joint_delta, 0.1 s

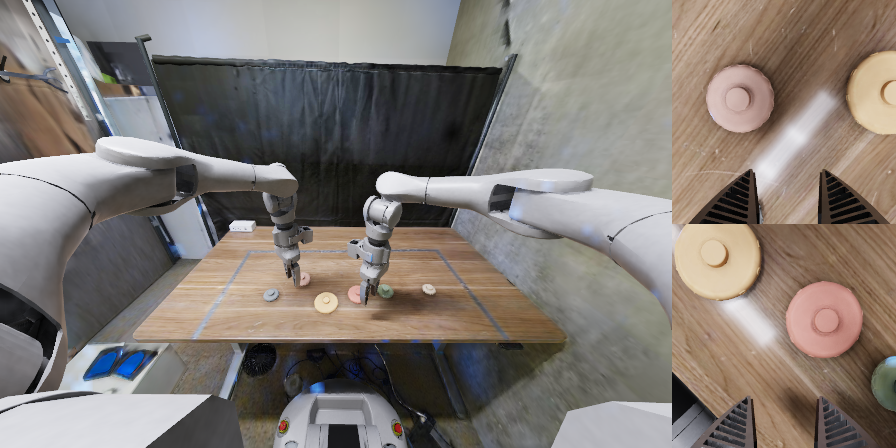R joints 18 -29 -98 -84 126 -79 -37, 333 -87 94, 0 0 -100, 75 -66 0, 49. L joints -27 32 111 -77 -78 73 -21, 409 196 95, 0 0 -100, -75 -66 0, 49. Base. Camera -117 29 643, 87 0 -49, 1 -100 1

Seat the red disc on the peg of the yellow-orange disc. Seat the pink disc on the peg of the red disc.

R500500500500500500500501 L500500500500500500500501 B510500500
